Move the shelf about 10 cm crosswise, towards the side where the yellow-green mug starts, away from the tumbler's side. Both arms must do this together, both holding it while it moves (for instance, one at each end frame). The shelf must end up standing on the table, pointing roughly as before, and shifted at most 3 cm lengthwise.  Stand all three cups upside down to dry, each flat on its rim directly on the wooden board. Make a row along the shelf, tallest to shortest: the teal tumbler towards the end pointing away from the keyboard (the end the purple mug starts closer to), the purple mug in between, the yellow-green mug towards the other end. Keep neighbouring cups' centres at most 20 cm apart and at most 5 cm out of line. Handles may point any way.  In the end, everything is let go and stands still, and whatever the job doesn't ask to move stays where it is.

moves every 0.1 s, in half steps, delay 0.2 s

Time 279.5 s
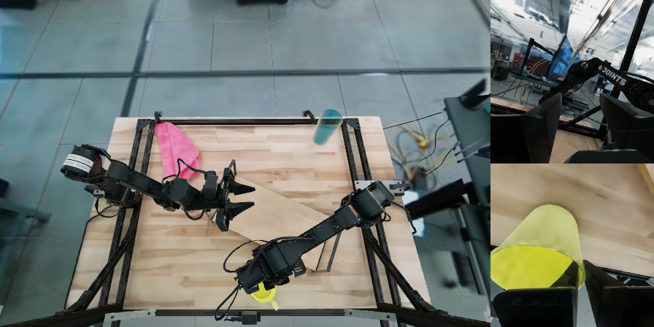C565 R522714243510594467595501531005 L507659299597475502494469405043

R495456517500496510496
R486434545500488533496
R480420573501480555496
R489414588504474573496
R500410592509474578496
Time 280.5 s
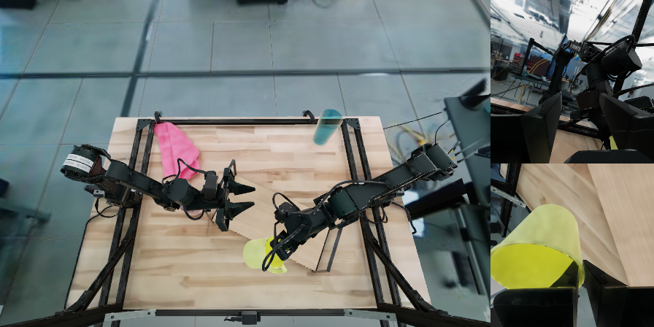C565 R525679271440573468550565557005 L507659299597475502494469405043

R539414555510500584496
R528416558512506583496
R519420566514514581496
R500434582520526573496
R484446595526534568496
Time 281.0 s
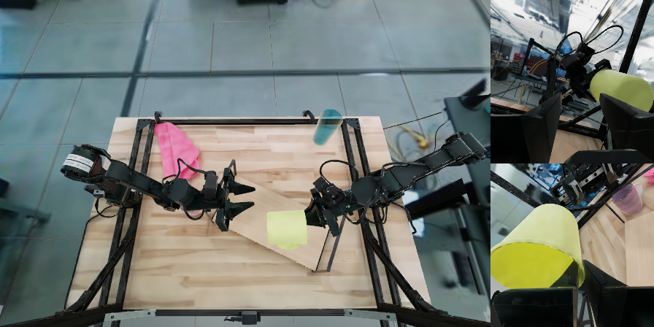C565 R532660284407524472501577564005 L507659299597475502494469405043

R472466597528538552496
R471482591527538535496
R479494559518526519496
R490498531510514508496
R498500509
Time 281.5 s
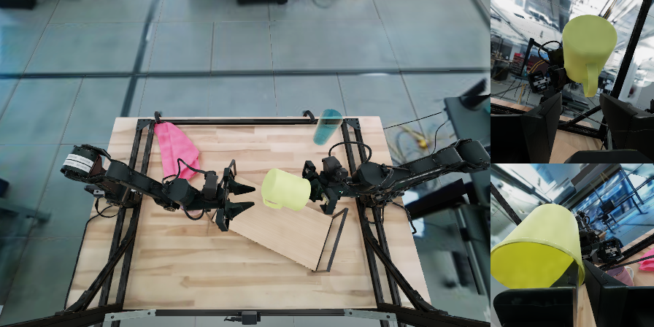C565 R527650306402482500490557581005 L507659299597475502494469405043

hold
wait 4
L502500500
L504498499
L514490499498502500500
L522484500
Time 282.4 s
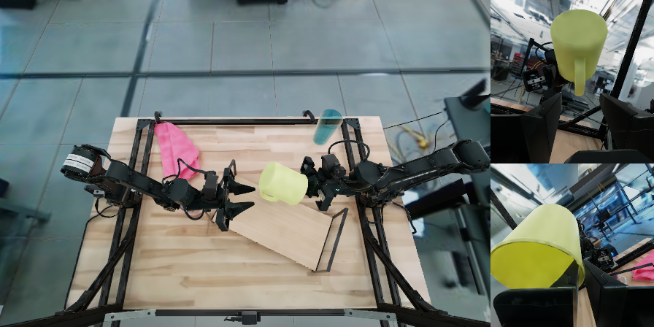C565 R526651308402481503491555583005 L507658299597475502494469405043

L532482498498502498500
L538484499
L539486501
L535486501
L522492500498502500460
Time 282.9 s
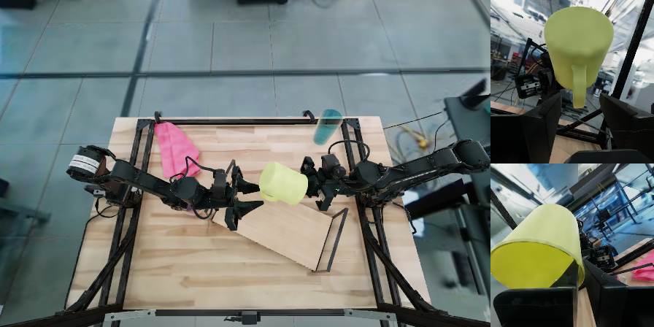C565 R526651308402481503491555583005 L514655299597475501493468406043

L512496500498500500460
L504500501500500500471
L502500502500500500489
L502502500500500500489
L500498498500500500489
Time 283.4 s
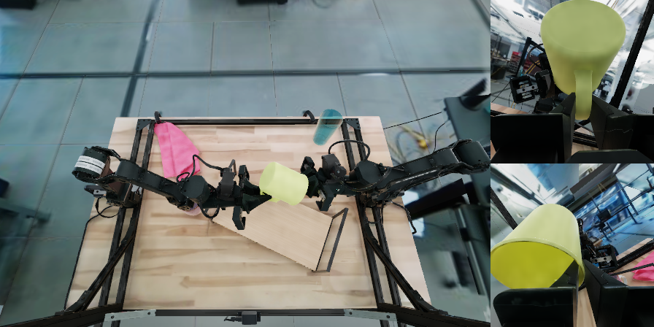C565 R526650308402480503491555583005 L518654299597475501492467406012

hold
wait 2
R500500500500500500530
R500500500500500500530
R500500500500500500523
R500502500500500500505
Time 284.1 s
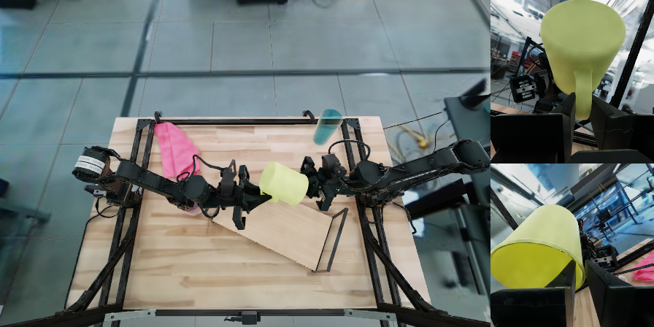C565 R526650308402480503491555583020 L518654299597476501493467406012

hold
hold
hold
R506506497
R513510495
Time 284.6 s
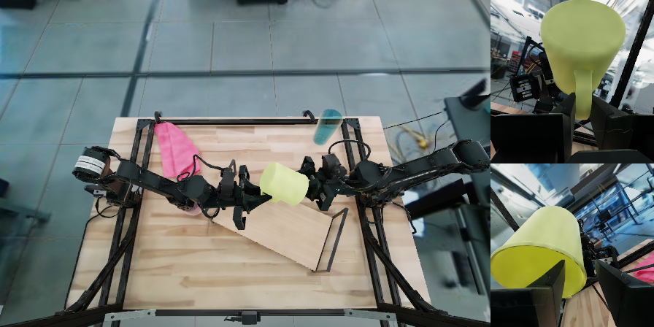C565 R526650308402480503491555583033 L518654299597476501493467406012

R538516488 L494498503
R560524484 L487494505
R573502488 L480496502501502504490
R578476493499500496500 L479500498502502508490
R574462504 L506536476501504528490
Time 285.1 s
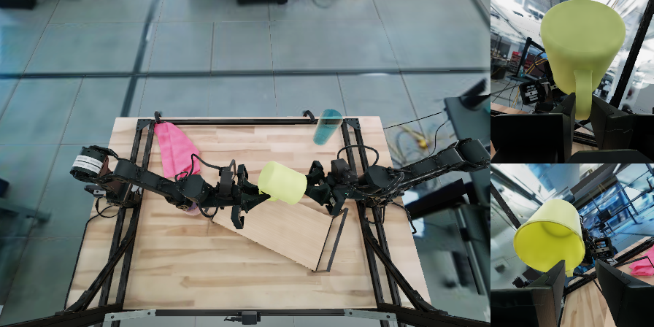C565 R535653306402479503490555583033 L516653299597476501493467406012

R567460511 L530568455501506547490
R541472510 L554592445504504562490
R519488504 L567608444508500570490
R505498503 L577608456513496569490
L583608467519492568490
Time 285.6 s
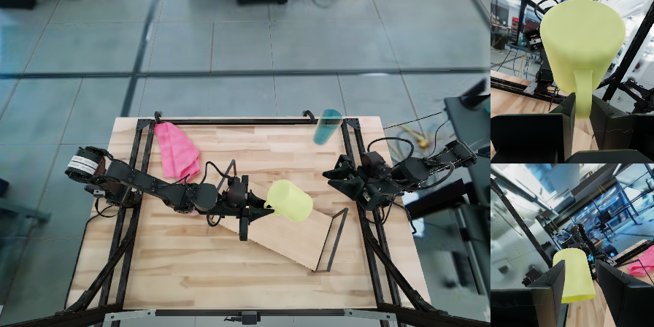C565 R551644307402479503490556582033 L523670289599517498503469405012

L576618481525492566490
L563622490527494564490
L538602495522498551490
L518576499517500537490
L506538501510500518490
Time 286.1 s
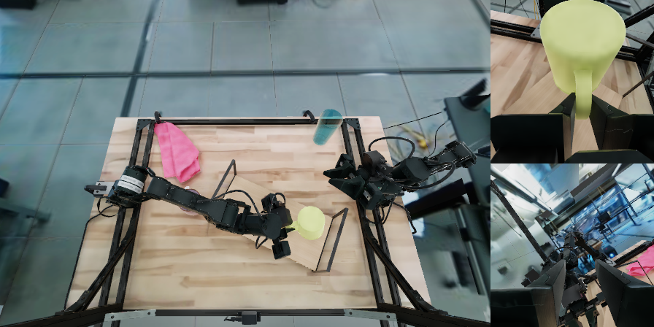C565 R551644307402479503491556582033 L538700285575566510518494402012

L500514500503500507490
hold
hold
hold
hold
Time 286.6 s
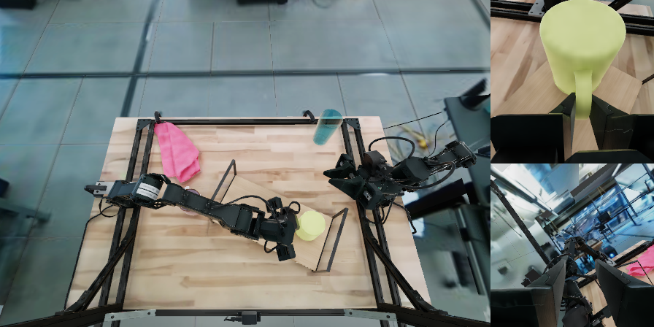C565 R551644307402479503491556582033 L539705285569571513519500402012

L500504500
L502508500
L502516500
L502524502
L500530502500500502490
L500530500
L500522500
L500516500
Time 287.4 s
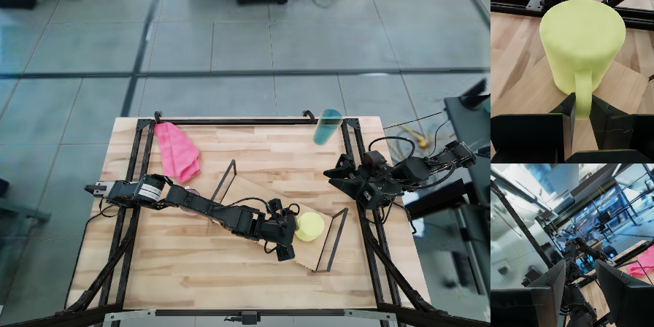C565 R551644307402479503491556582033 L539710285569572513519500402012

L500510500
L500504500
L498504500
L498504500
L498504500
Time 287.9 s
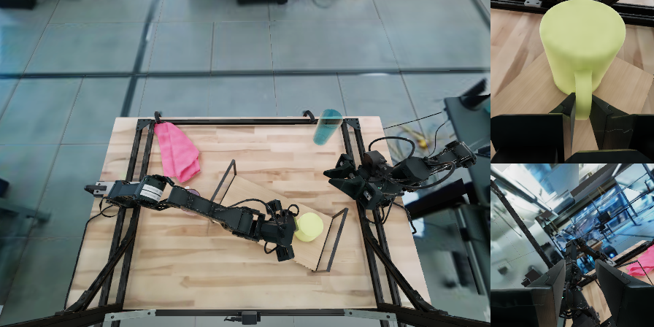C565 R551644307402479503491556582033 L539712285569571513519500402012

L498504500
hold
L498504500
L498504500
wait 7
R499500496504498497517 L500502500500500502529
R496504491505498495517 L500500500500500502529
R492518469522490479511 L498496498500500500523
R486532448538482466500 L498488498500500498505
R492548428558472452500 L481466496
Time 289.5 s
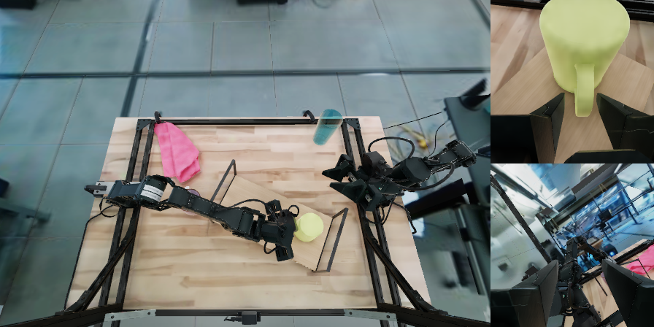C565 R551644305401483500491552585049 L538713285567573513518501402039

R499562421567466446500 L466446494
R514564426572462443500 L444426507491494504510
R523564432571458445500 L431416524483488507510
R535564440571456445500 L416414549472478512506
R543564449571454447500 L408418563464472515500
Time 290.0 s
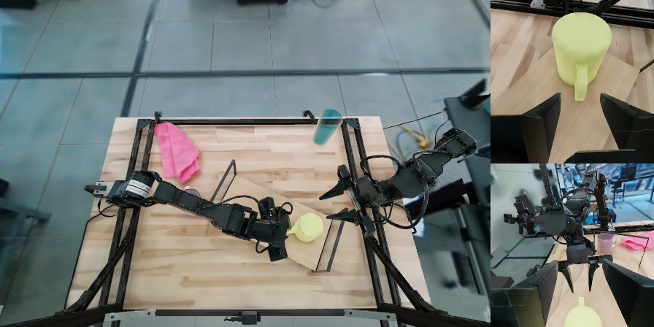C565 R552660287410537476476504597050 L528700286565575512522496403049

R549556460569452446500 L400426573459464518500
R551552468569452446500 L396430573459462520500
R552544476567452444500 L390444574460458524500
R549542480567454444500 L386454573460456526500
R538532484557460450500 L384480572460452534500
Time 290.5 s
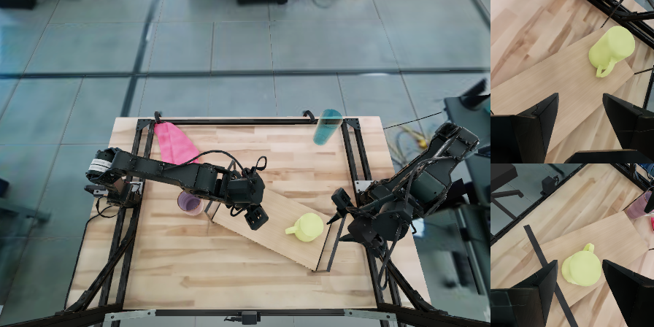C565 R563675277451586486433473570050 L503681303549587504554473420050

R532524488548466456500 L383500568461450540500
R517512493528482474500 L408516551471460538500
R509506496512492487500 L433520533478470531500
L469512516489484516500
L489504506495494507500
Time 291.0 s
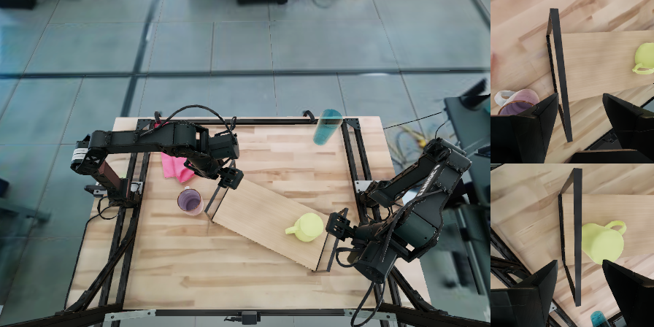C565 R570680274480598509412478543050 L480679317523597493585476453050

hold
hold
hold
hold
hold
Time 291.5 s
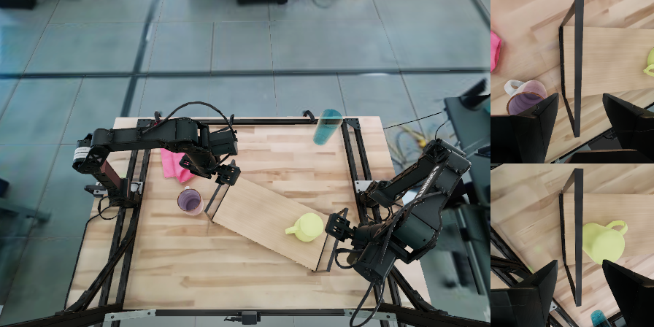C565 R571680274481598509412479543050 L477680318518598490588480458050

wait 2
R498502500500500498500 L500504500502500502500
R498504500499500496500 L502504500
R496520501495498485500 L504520499507498513500
R494536501489498476500 L508536498511498524500
R494548503487498474500 L509548496513500526500
R494550503488500478500 L507550497512500520500
R496542501493500487460 L506542499506500511460
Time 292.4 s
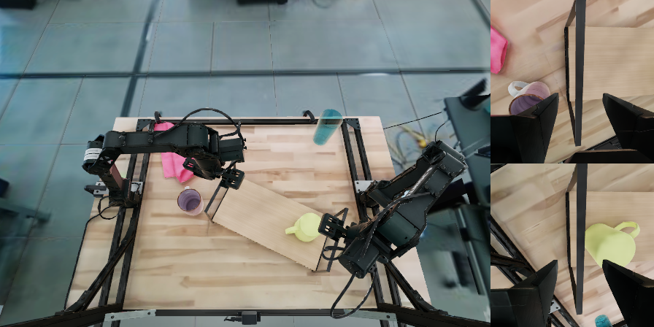C565 R570685275492600504410491542050 L478685318508600496590491457050

R498530500497500496460 L502530500503498506460
R500516500500500500462 L500516502500498502463
R500506500500500500482 L498506500500500500483
R500502502500500500492 L498502500500500500491
R500502500500500500492 L500504498500500500491
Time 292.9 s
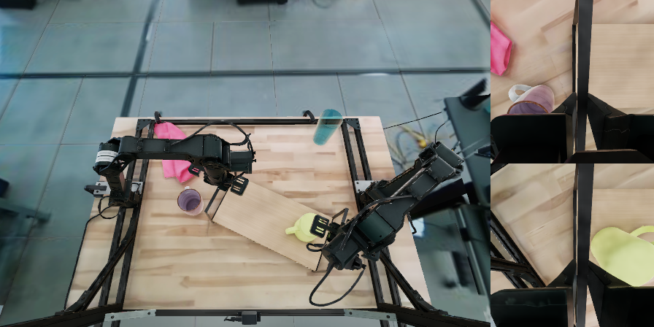C565 R569692275500600500409500542009 L478692318500600500590500457010

R500502500500500500492 L500502498500500500491
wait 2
R500500502
R500494498 L500496498
R500488498 L497490494
R497484493 L496484491
R493480487 L495482487
R487484476 L491486475
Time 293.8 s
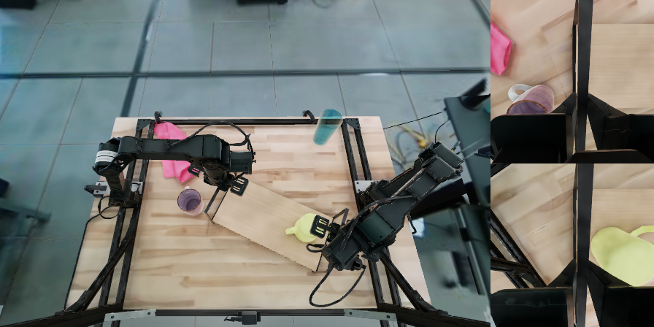C565 R569691274501600500409501542010 L478692317500600500590500457010

R483490467 L485490466
R480494459 L482494459
R479496455 L481496455
R477496456 L481498455
R479496457 L481496455
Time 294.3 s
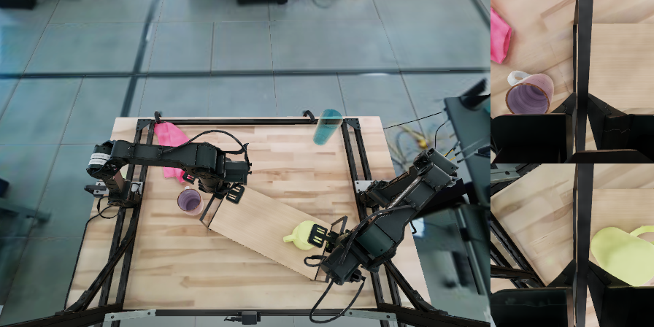C565 R565690265501600500409501542010 L474690308499600501590501457010

R479496457 L481496457498500498491
R479496457 L481498457
R483500463 L484500462
R486502470 L488502468
R490508482 L492508481
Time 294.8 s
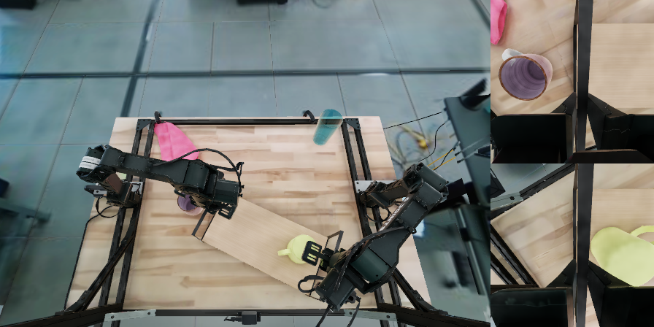C565 R561690255501600500409501542010 L470690298499600501590501457010

R494510489 L496510489
R497512496 L499510494
R498508500 L502506498
R500504500 L500506500
L500504500
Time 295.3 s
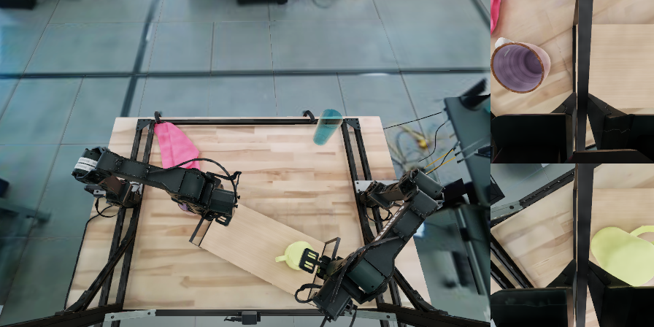C565 R559692252500600500409500542010 L468692295500600501590500457010

hold
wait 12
R500502500500500500536 L500502500500500500536
R500502500500500500536 L500502500500500500536
R502486500503500506529 L498488500497500494528
R505468495505500513509 L496470501493500487508
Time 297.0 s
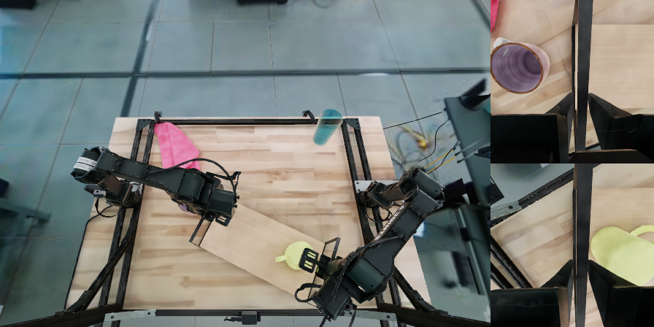C565 R559693253500600501410500543035 L469693295501600501590500457036

R508442509509502523500 L499442506490506471537
R507426523511504526500 L500422512492512457537
R503438567508512519500 L514422528507526442525
R498458604503520507500 L526428540521538433505
R499482629500528498500 L533432544537544428500
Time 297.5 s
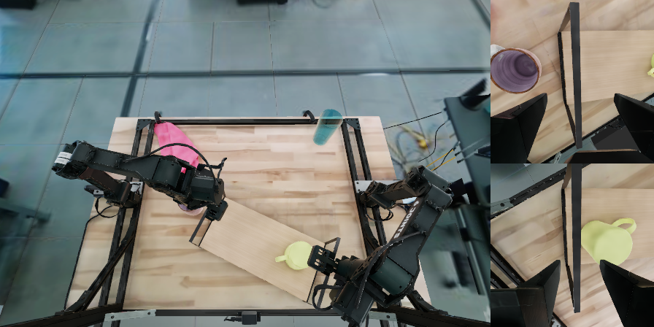C565 R560682256486599508412484544044 L469681296523597494585477452078

R503492638497530496500 L534430546545544426500
R508502643495536495500 L530430541553542426500
R511506640495538495500 L530428539557538428500
R514510642495546497500 L525426532561534429500
R515514642493550497500 L522426530562530431500
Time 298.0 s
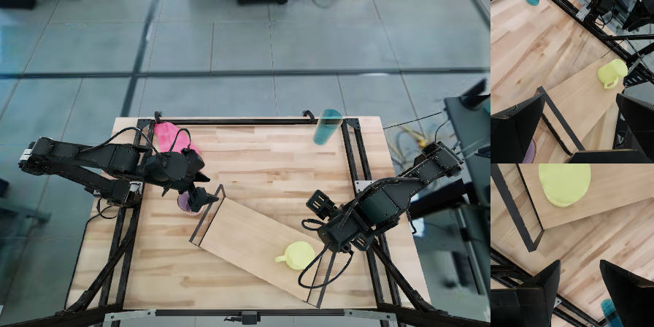C565 R560679289489599511426485566044 L477665307576565502536461415080

R515512640494554499500 L516436521559524437500
R515512640494556499500 L511446516554518445500
R515508640496558501500 L504466509534510467500
R517508641496560501500 L501482506517506484500
R523506638496558501500 L500492502505502493500
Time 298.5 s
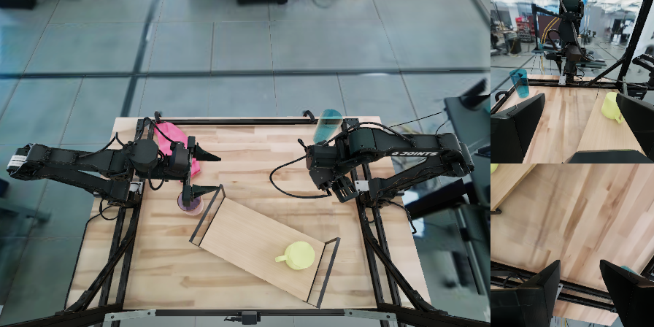C565 R565682329497600509469491594044 L483648313599513500500501400080

R527506639498556500500
R535506638500552500500
R543506636500550502500
R545506614500540502500
R542506592500532500500
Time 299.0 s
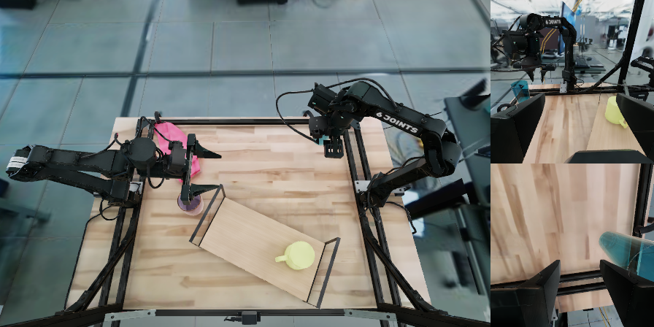C565 R572685363502600507517493598044 L483648313599512500499502400080

R524502552500518500500
R511498524500508502500
R501498506
R498496502
hold
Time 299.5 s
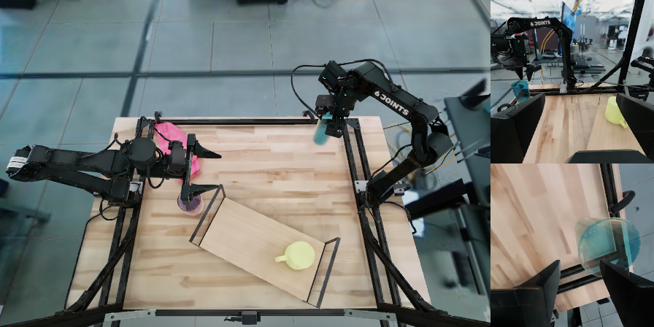C565 R578686376503600507532493595044 L483648313599512500499502400080

hold
R496498501
R496498501
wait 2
R500500500
R500502500
R498516502500496500500
R498530502
R499544504500494500500
R499550504
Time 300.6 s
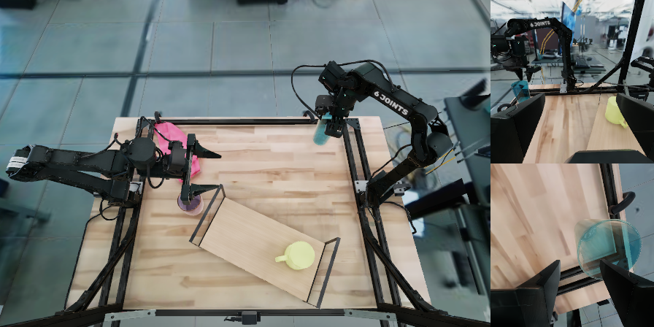C565 R578688376502600507530493595044 L483648313599512500499502400080

R501544504500498500460
R500534502500500500460
R500520500500500500469
R500508500500500500489
R502504500
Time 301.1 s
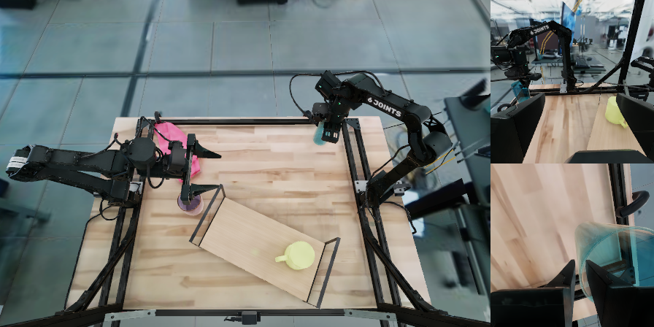C565 R578698377502600507528492596005 L483648313599512500499502400080

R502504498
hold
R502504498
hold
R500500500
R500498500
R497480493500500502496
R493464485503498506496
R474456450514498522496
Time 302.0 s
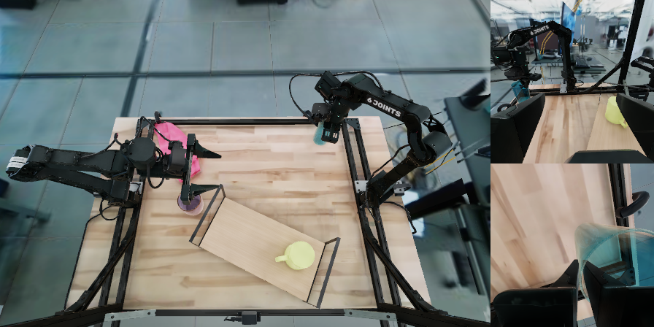C565 R578697377502600507528493596005 L483648313599512500499502400080

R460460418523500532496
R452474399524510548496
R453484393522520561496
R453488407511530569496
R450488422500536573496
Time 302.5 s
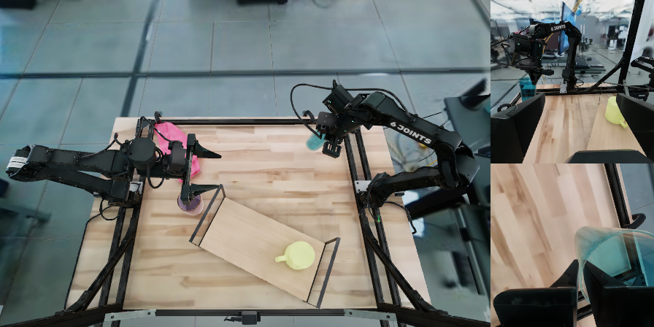C565 R569689357472593524537487592005 L483648313599512500499502400080

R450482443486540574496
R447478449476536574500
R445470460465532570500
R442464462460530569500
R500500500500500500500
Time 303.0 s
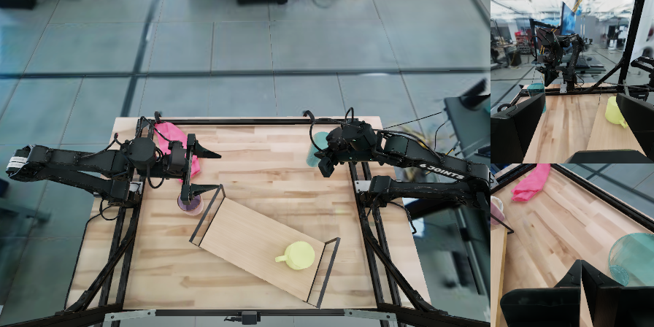C565 R557685343435569532561523576000 L483648313599512500499502400080

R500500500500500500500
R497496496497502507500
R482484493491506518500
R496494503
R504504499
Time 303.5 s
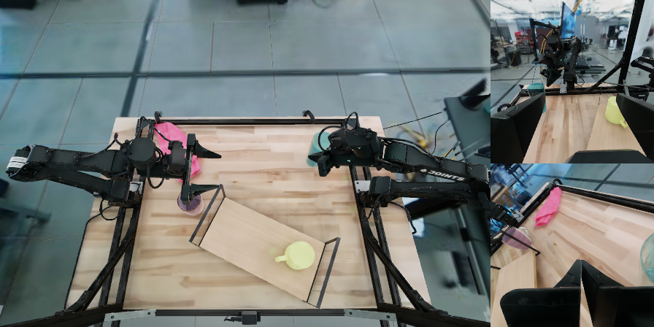C565 R552682341425559530560542568000 L483648313599512500499502400080

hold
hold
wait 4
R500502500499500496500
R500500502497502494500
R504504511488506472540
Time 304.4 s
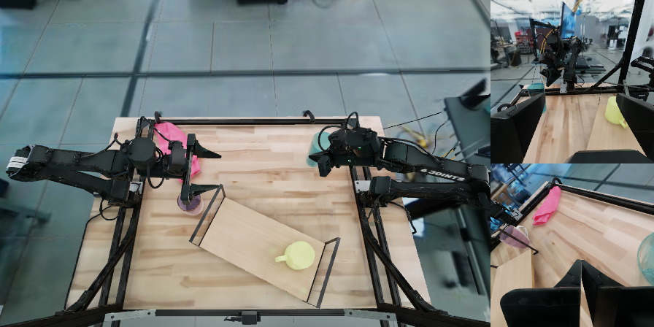C565 R553682341426559531561541568000 L483648313599512500499502400080

R508504519480510451540
R516500529470518432536
R521506537464522419516
R526506548462528422500
R528508558463532428500
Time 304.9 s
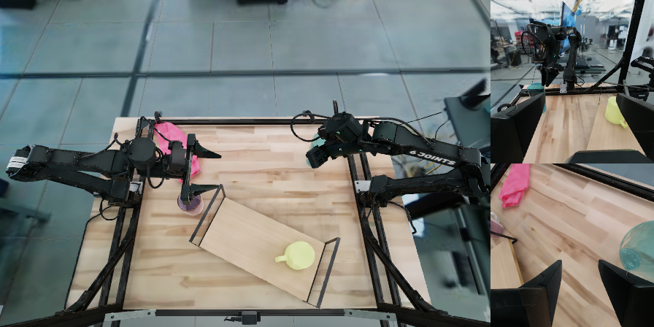C565 R554683345456587523579525556042 L483648313599512500499502400080

R523510553472530448500
R516510542479524465500
R508508521489512484500
R503502507495504495500
hold
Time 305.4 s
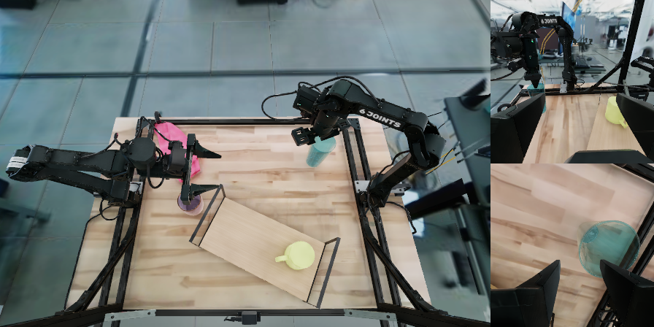C565 R560685357504600503594495533044 L483648313599512500499502400080

L500496498
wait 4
R498502502
R500504500
R500518502500500498500
R500532500
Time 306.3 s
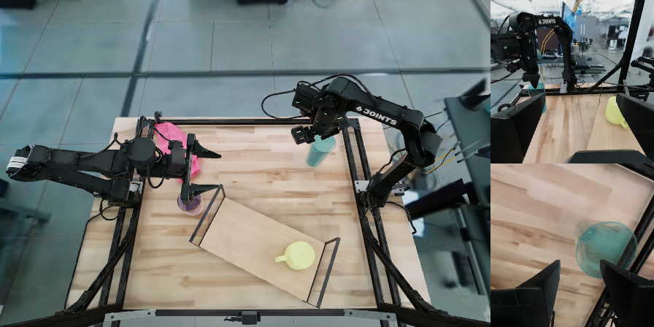C565 R560685358505600502594494532044 L483648313599512500500502400080

R500546502
R502552502500500498500
R502550502
R504546501
R502530502500502498460
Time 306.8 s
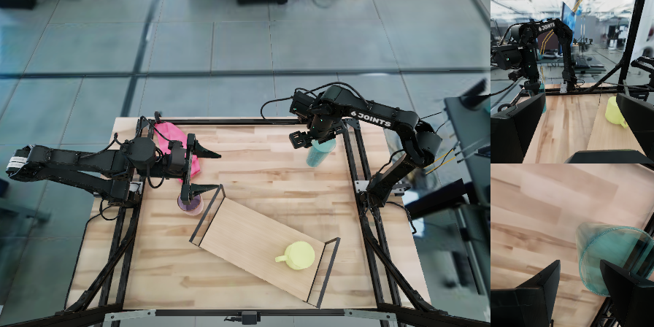C565 R560694358506600502594493533044 L483648313599512500500502400080

R502518500500502498460
R500506500502500500468
R502504500500500500488
R502502500500500500495
R500500500500500500495
